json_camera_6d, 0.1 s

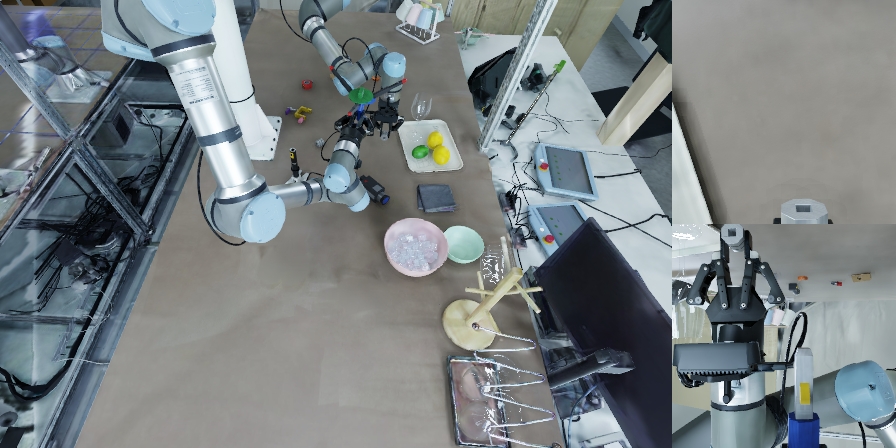R 79 -372 1171, 26 -80 54, -97 -21 15, 20. L 201 -369 1422, 1 57 82, -98 -17 14, 29. Camera 1009, 0 -58 -82
{"right": {"position": [0.079, -0.372, 1.171], "rotation": [0.007, 0.560, 0.828, -0.967, -0.208, 0.149], "gripper": 0.020}, "left": {"position": [0.201, -0.369, 1.422], "rotation": [-0.221, 0.800, -0.558, -0.975, -0.174, 0.137], "gripper": 0.029}}

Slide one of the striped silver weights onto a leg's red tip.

{"right": {"position": [0.079, -0.372, 1.171], "rotation": [0.007, 0.560, 0.828, -0.967, -0.208, 0.150], "gripper": 0.000}, "left": {"position": [0.221, -0.446, 1.368], "rotation": [-0.468, 0.760, -0.451, -0.877, -0.337, 0.341], "gripper": 0.000}}
